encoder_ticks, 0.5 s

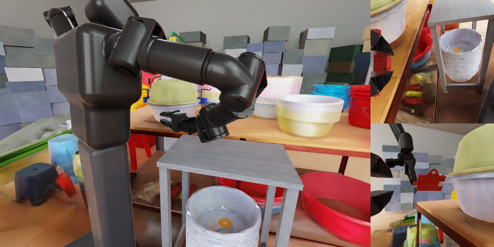R joints -64 -65 102 -118 -133 24 31, 271 -3 135, 1 100 -1, 0 -1 -100, 19. L joints -10 139 -67 -123 -47 -20 46, 208 406 143, 40 -60 -69, -25 66 -71, 24. Camera -275 -706 360, 68 68 -28, 71 -71 0
1323,1305,3207,702,539,2324,2404,19,1937,3627,1290,643,1510,1816,2566,24

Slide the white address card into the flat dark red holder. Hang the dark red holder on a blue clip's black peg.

1323,1305,3207,702,539,2324,2404,20,1625,3322,1080,934,1552,1695,2755,0
